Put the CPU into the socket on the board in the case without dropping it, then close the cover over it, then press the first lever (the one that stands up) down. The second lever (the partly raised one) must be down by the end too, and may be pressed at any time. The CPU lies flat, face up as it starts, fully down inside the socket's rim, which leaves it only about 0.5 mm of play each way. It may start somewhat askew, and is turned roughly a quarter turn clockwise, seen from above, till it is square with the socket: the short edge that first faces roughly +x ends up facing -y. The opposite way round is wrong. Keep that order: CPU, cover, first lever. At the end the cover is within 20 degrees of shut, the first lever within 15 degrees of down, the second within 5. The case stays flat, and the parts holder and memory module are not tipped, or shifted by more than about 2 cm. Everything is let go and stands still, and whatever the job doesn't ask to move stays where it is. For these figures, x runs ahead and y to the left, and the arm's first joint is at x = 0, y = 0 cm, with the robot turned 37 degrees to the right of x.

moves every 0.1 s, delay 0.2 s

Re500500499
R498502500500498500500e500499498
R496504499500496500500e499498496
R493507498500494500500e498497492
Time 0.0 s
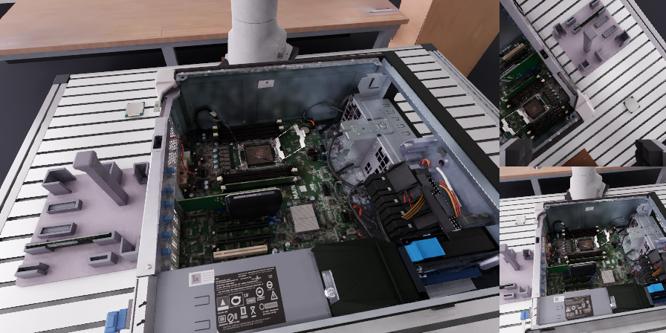C555 R462526341500600502412499548078e520445442

R490511498500491500500e497495488
R486515497500488500500e495493484
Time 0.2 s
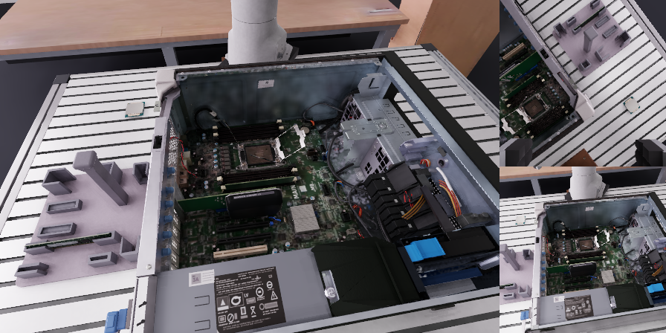C555 R462526341500600502412499547078e520445442

R484520497500486500500e493491479
R482524497501484500500e492490476
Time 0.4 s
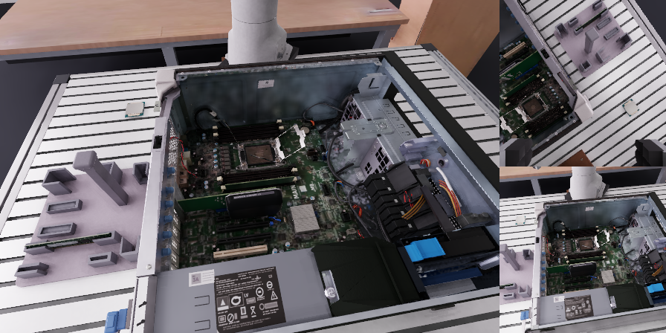C555 R461526341500600502410499543078e520444441

R480527497501482499500e490489473
R478530498501480499500e488489471
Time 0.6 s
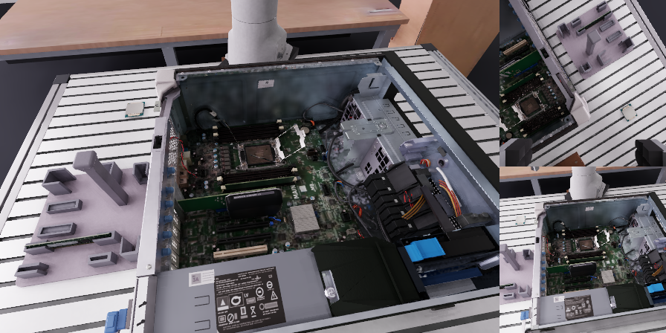C555 R459528340499600501407499537078e519444439

R476532498501478499500e486489469
R476534499501476499500e485489468
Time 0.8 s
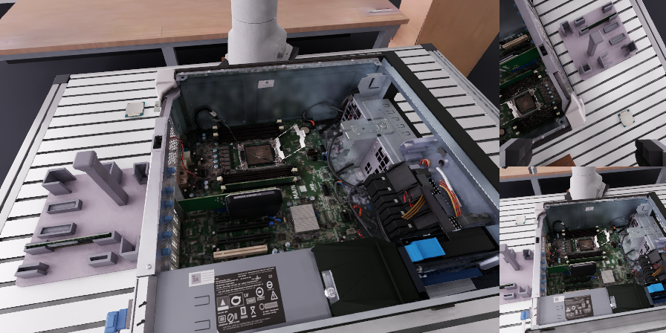C555 R456531340500600501404499529078e518442436

R475535501501475500500e483490467
R474537502501474500500e481490466
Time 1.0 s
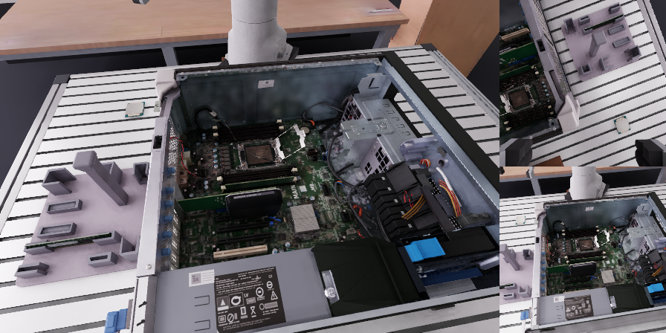C555 R453534340500600501402499518078e517441432

R474538504501473500500e479491465
R474540506501472500500e477492464
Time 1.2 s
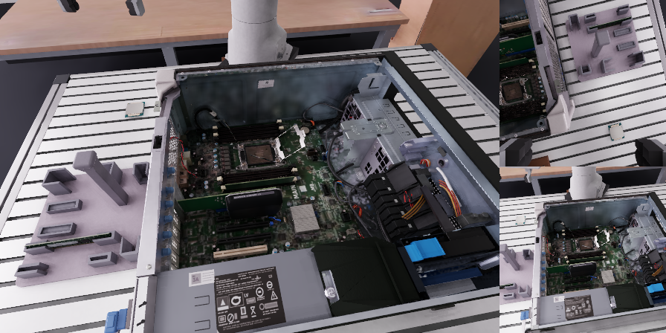C555 R450539340500600501400500506078e515440428

R473541508501470499500e475493464
R474543510501469499500e473495464
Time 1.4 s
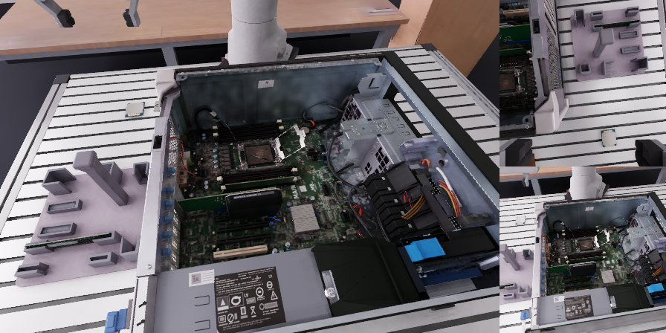C555 R446543341499600501400500493078e513439424

R474544511501469499500e470496464
R476545512501469500500e468498464
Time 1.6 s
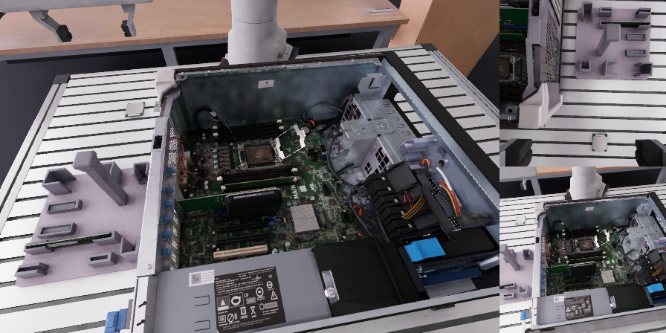C555 R442548342500600501402500479078e510438420

R477545514501469500500e467499465
R478545516501468500500e466501467
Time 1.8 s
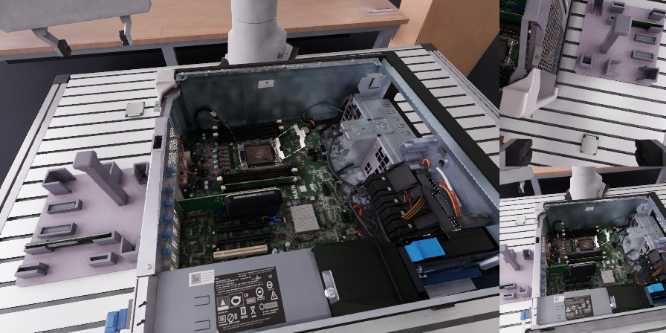C555 R439554344500600501407500464078e507437416

R479545518501468500500e464503468
R481545519501468500500e463504469
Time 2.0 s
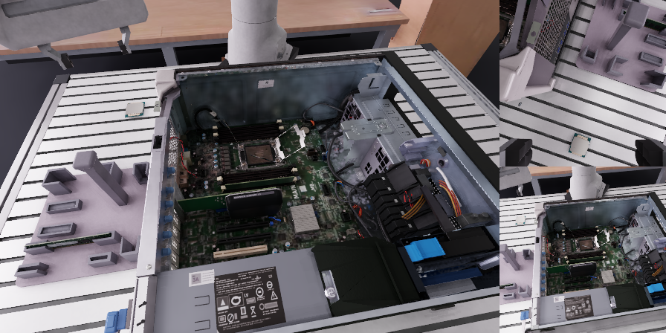C555 R435559346500600501413500450078e503437411

R483544520501468499500e462506471
R485544521501468499500e462508473
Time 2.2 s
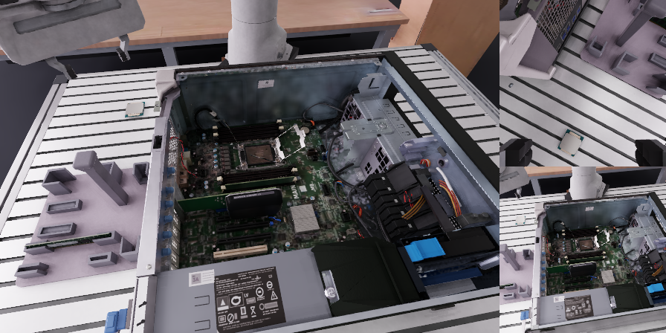C555 R432566349500600501425500434078e497437407

R486543522501468500500e461509475
R488542522500469500500e461510477
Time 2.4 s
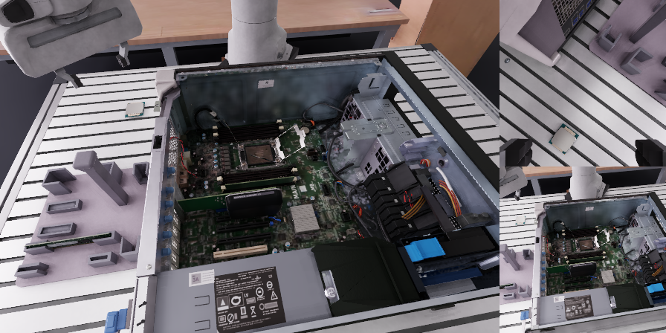C555 R430570352500600501433500426078e494438404

R490541523500470500500e462512479
R492539523500471500500e462513481
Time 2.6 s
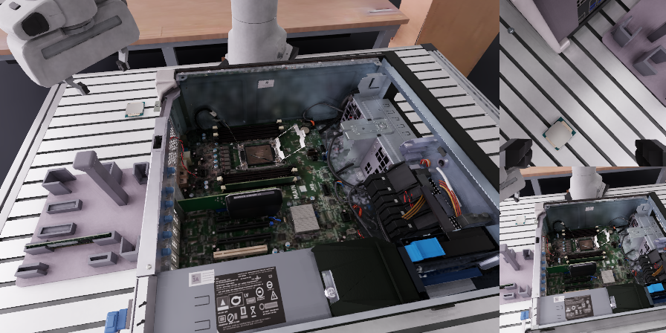C555 R428575355500600501445500416078e489439401

R494537522500473500500e463513483
R496536520500474500500e465514485
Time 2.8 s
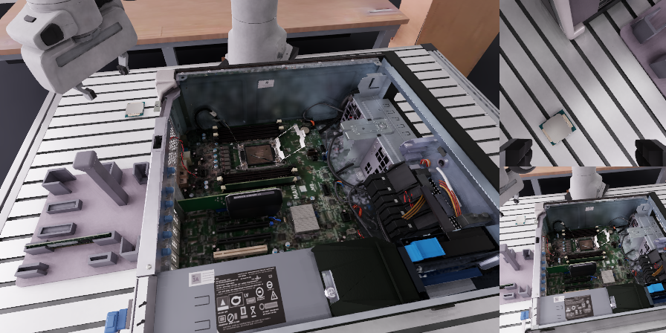C555 R426580358500600501458500409078e485440399

R498534519500475500500e466514487
R500532518500476500500e468515488
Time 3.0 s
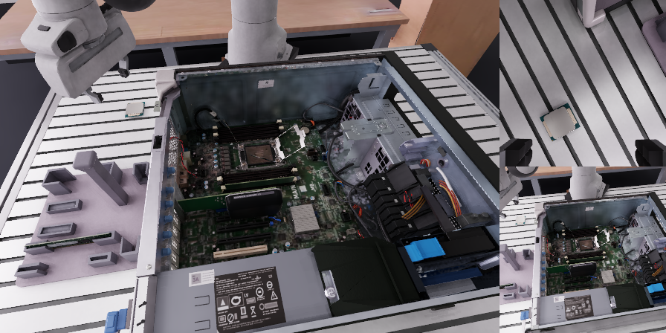C555 R425585362500600500470500405078e480442397

R501530517500477500500e469514490
R502527516500479500500e472514492
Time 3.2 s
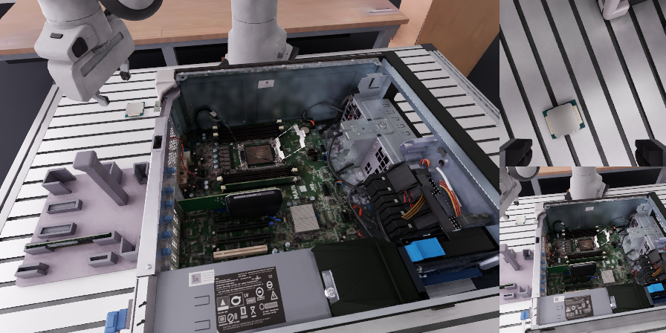C555 R425589365500600500481500402078e476443395

R502525515500481500500e474513493
R503522513500483500500e477512495
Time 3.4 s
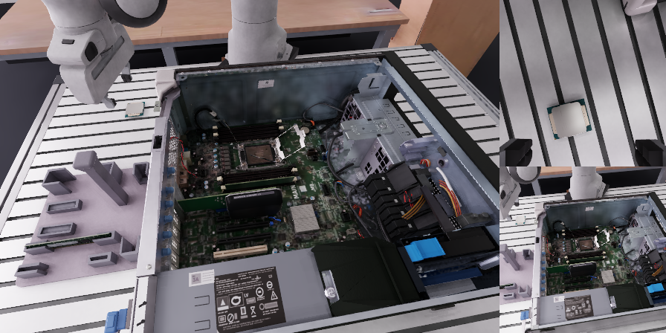C555 R424592367500600500492500400078e472445394

R503519511500485500500e479511496
R503517509500488500500e482510496
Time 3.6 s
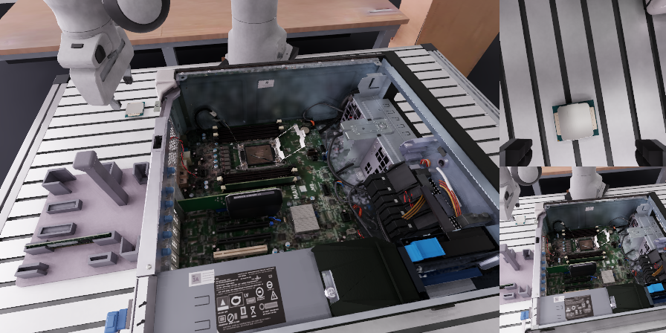C555 R424595369500600500501500400078e469446393

R503514508499490500500e485509497
R503511506499493500500e488507497
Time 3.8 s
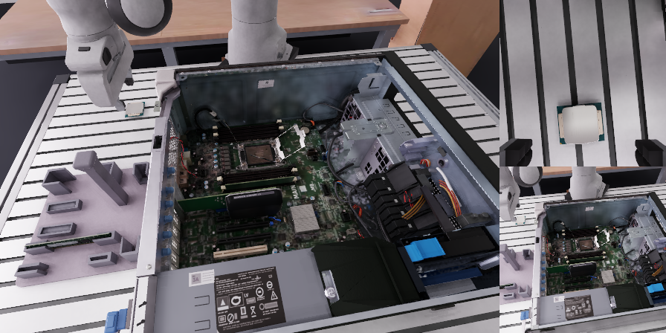C555 R425597371500600501507501400078e467447393

R503508504499495500500e491505498
R503506502
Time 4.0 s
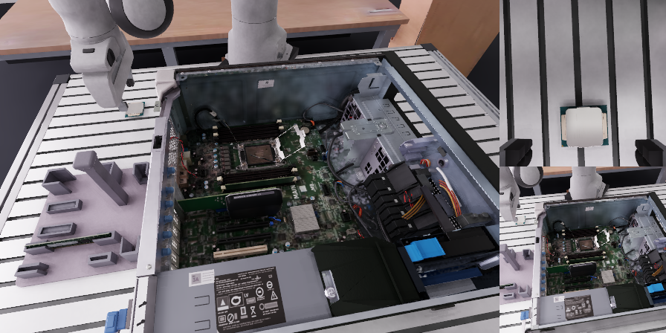C555 R425599372500600501511501401078e466448393

R503505501
R503505500
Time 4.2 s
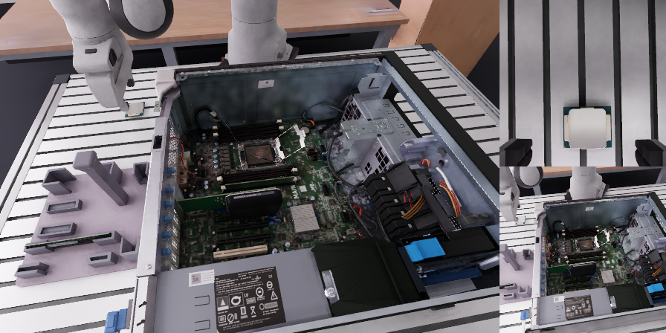C555 R425599372500600500514500401078e465449393

R503505500
R503505501
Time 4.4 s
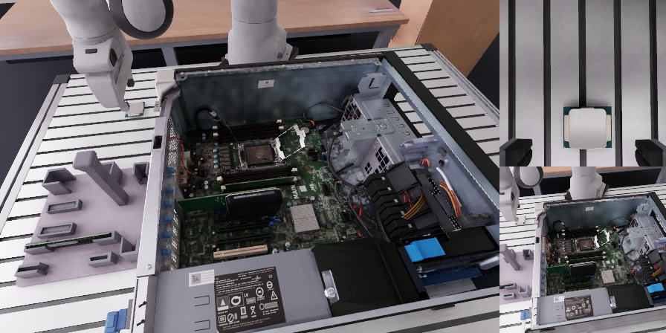C555 R425599372500600500514500401078e465449393

R502504501
R501503501
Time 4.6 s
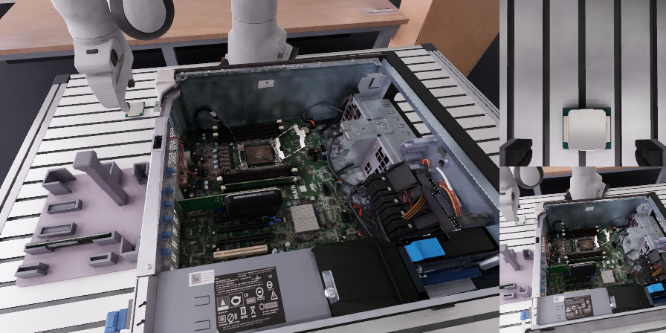C555 R425600372500600500515500401078e465449393

hold
hold
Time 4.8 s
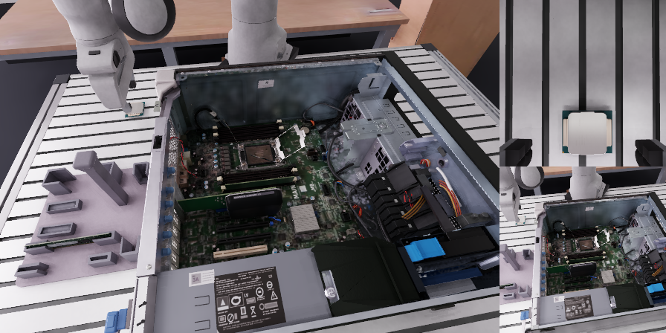C555 R425600373500600500515500401078e464449392

hold
hold
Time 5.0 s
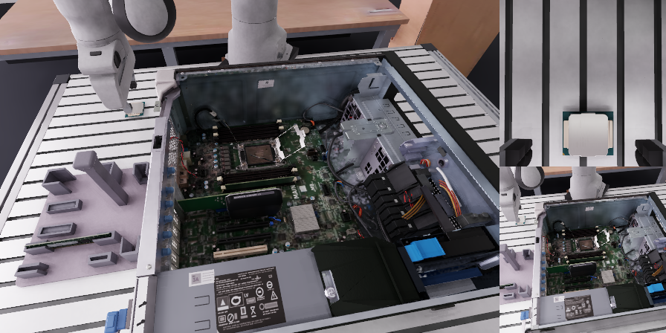C555 R425601373500600500515500401078e464450392

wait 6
R499505498500500500468
R498511497500500500468
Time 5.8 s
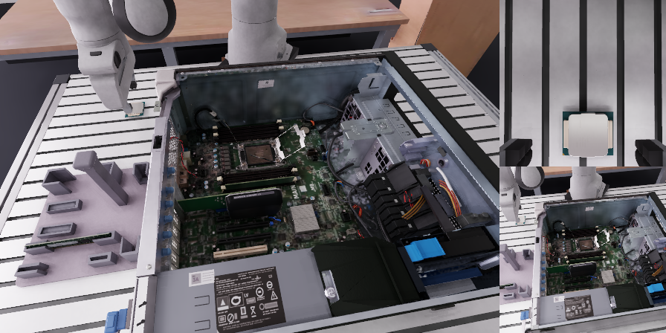C555 R425601373500600500515500401078e464450392

R498511496500500500484
R498515496501500500506
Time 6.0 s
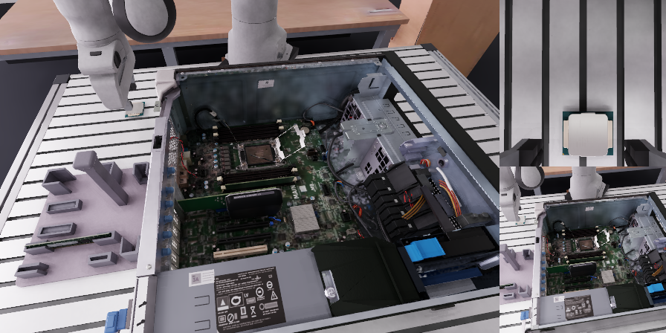C555 R425601373500600500515500401051e463450392

R498516496
R498516495
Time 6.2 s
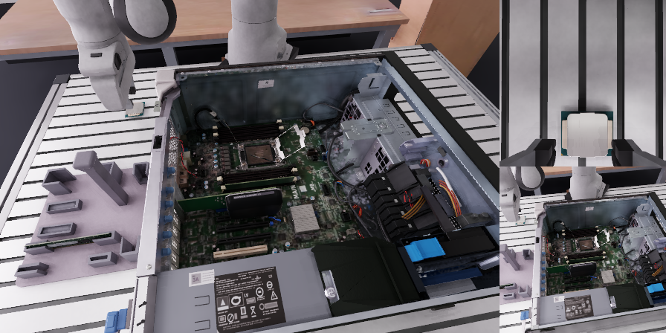C555 R425602372500600499515499401044e462451392

R498516497
R498515498
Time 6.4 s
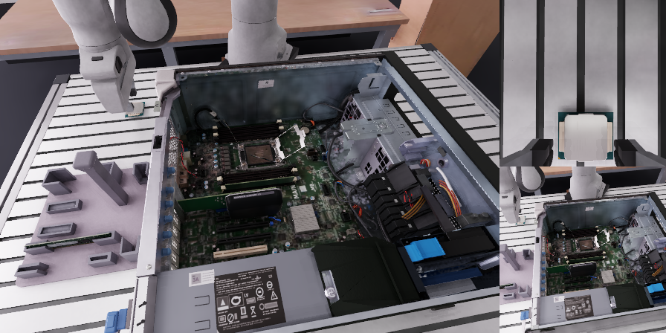C555 R425603372500600499515499401046e461452391

R498513499
R499512500
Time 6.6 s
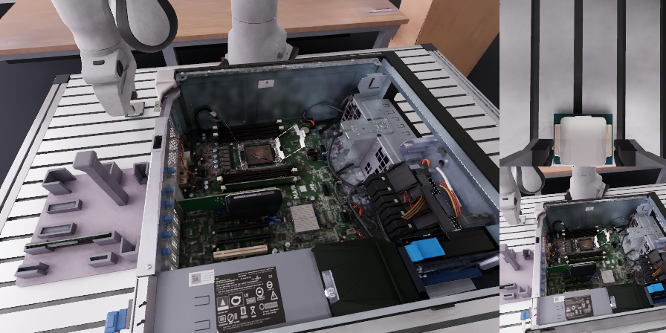C555 R425605371500600499516499401046e459453390

R499511500
R499509500
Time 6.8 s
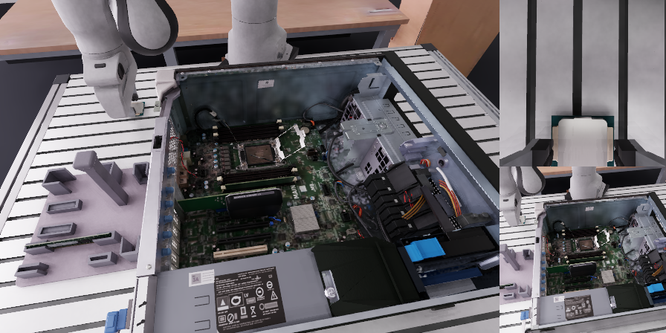C555 R425606371500600499516499401046e458454389

R499507500
R498505500
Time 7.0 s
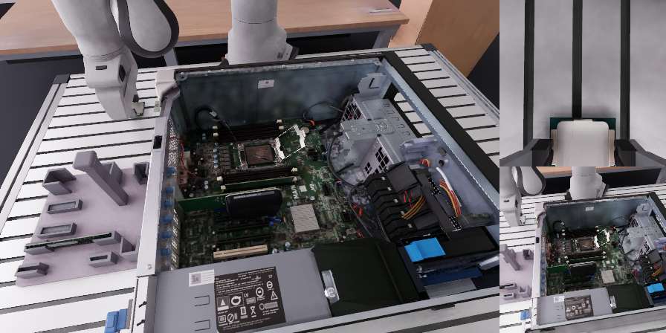C555 R425607371500600499516499401046e457455388

R498504500
R498503500
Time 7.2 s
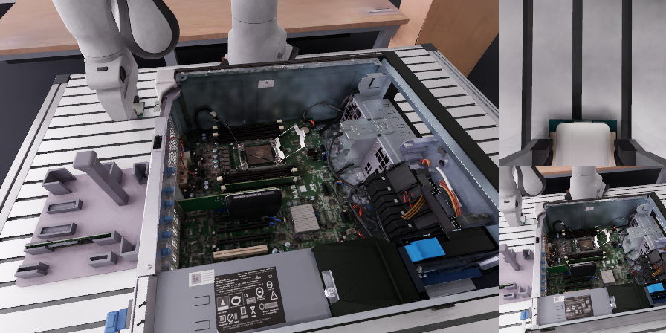C555 R425608371500600499516499401046e456456388

R499503500
R500502499
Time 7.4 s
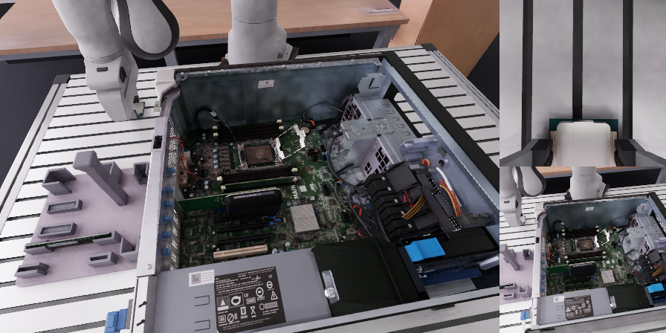C555 R425608371500600500516500401046e456456388

R500502499
R500502499
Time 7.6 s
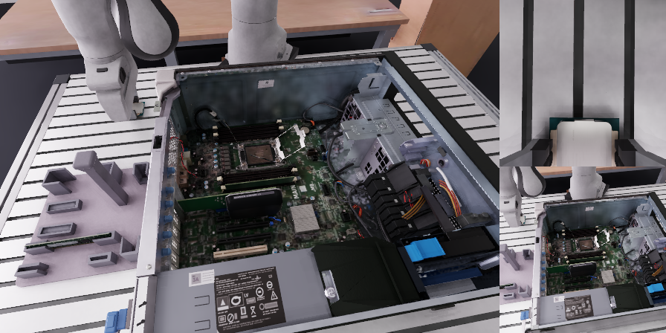C555 R425608371500600500516500401046e456456387

R501502500
R501502500
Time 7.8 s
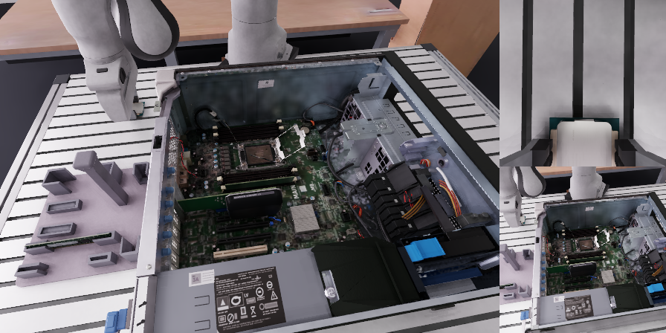C555 R425608371499600500516500401046e456456387

R501502500
hold
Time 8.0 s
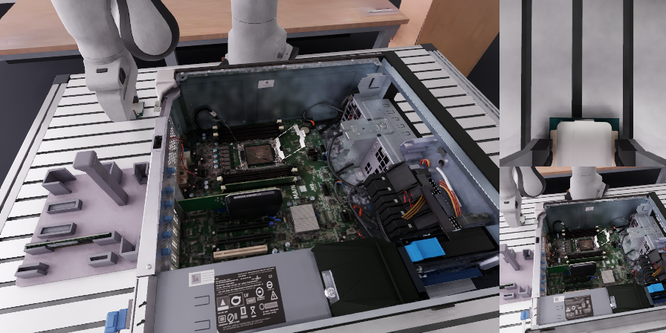C555 R425608371499600500515500401046e456456387

hold
hold
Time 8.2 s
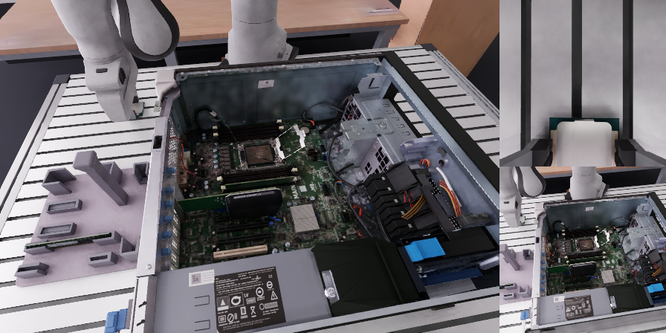C555 R425608371499600500515500401046e456456387

hold
R501502500500500499495
R501502500500500499495
R501501500500500499495
R502501501500500499495
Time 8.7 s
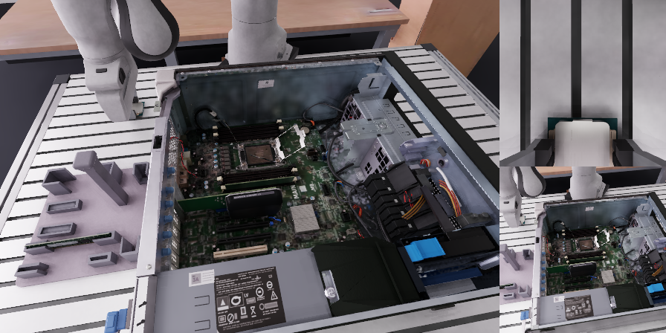C555 R425608371499600500515500401041e456456387

R502501501500500499495
R502501501500500499495
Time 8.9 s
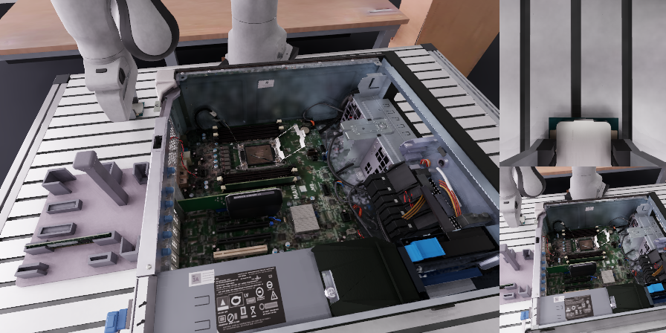C555 R425608371499600500515500401039e456456387

R502501501500500499508
hold
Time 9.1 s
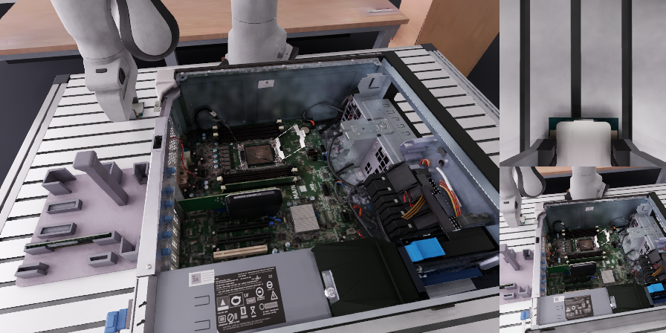C555 R425608371499600500515500401039e456456387

hold
hold
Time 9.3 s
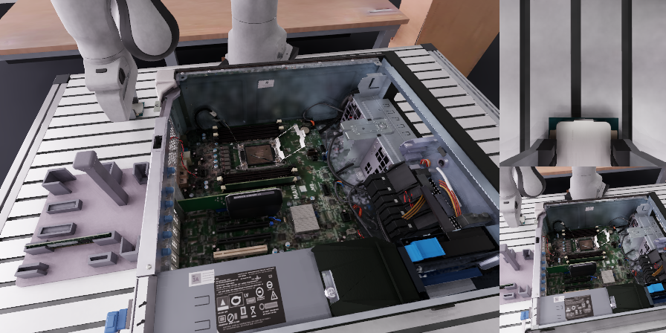C555 R425608371499600500515500401039e456456387

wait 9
R502491499501503499500
R503481498502505499500
R505466494503509499500
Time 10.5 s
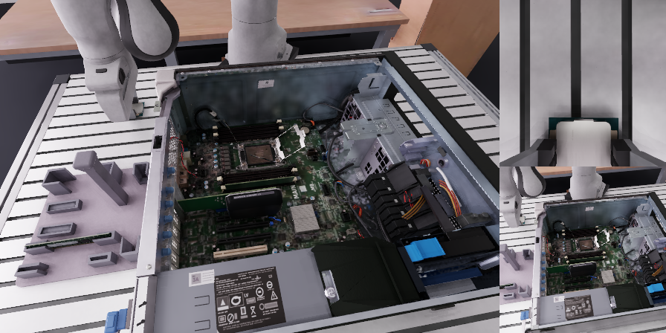C555 R425608371499600500514500401039e457456387

R507451491503511500500
R509435484502514501500
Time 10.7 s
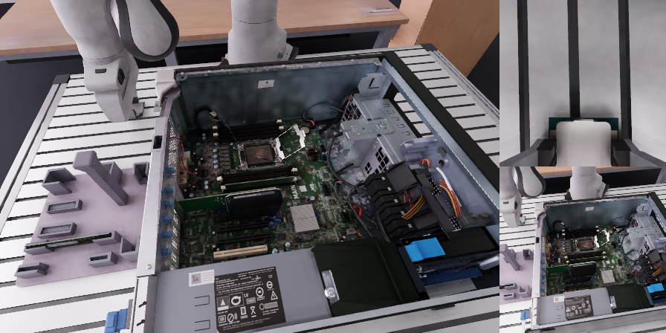C555 R425608371500600501511501401039e458455386

R513425480501515502500
R522419477500517501500
